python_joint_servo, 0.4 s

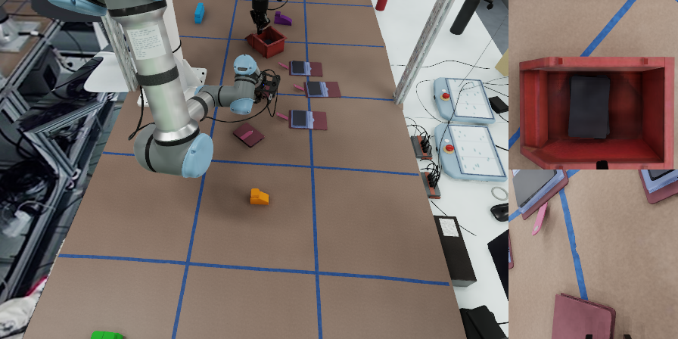R joints 23 -63 88 -40 99 98, 394 -47 31, 21 50 -84, -25 -80 -54, 31. L joints -34 -101 -118 -94 -113 -106, 364 299 109, 1 -2 -100, 62 -78 2, 0. Camera 407 -1153 1001, -2 59 -81, 100 6 1
right.servo_j([0.398, -1.100, 1.543, -0.703, 1.734, 1.719])
right.gripper.move(0.031)
left.servo_j([-0.594, -1.759, -2.053, -1.642, -1.971, -1.849])
left.gripper.move(0.000)

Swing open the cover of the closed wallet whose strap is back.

right.servo_j([0.396, -1.064, 1.480, -0.636, 1.722, 1.796])
left.servo_j([-0.611, -1.741, -2.053, -1.635, -1.985, -1.838])
